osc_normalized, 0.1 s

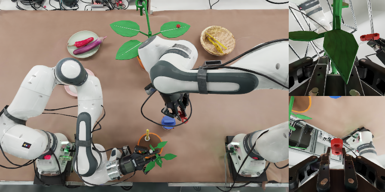R 98 -133 323, -48 -44 -76, 66 -75 1, 24. L -52 -29 229, 31 -93 21, 87 37 33, 16. Camera -84 17 1053, 35 1 -94, 0 -100 -1

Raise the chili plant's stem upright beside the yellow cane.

[-0.016, 0.031, 0.028, 0.001, -0.003, -0.013, 1.00, 0.012, 0.005, 0.004, -0.006, 0.016, 0.001, 0.63]
